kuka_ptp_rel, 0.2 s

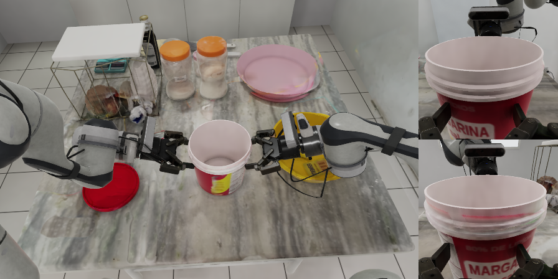R joints 105 -79 -110 -128 -5 143 -103, 523 -60 131, 0 95 -32, 100 0 1, 88. L joints 41 34 -33 -124 -63 115 148, 522 97 133, 3 -96 -28, -100 -3 0, 84. Camera -7 7 861, 63 5 -78, 3 -100 -4

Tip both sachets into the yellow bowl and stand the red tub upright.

R: PTP_REL {A1 -0.03, A2 0.20, A3 -0.11, A4 -0.17, A5 0.69, A6 0.24, A7 -0.68}
L: PTP_REL {A1 0.50, A2 -0.05, A3 -0.49, A4 -0.35, A5 -0.17, A6 0.41, A7 0.11}
L: GRIP(82.8)
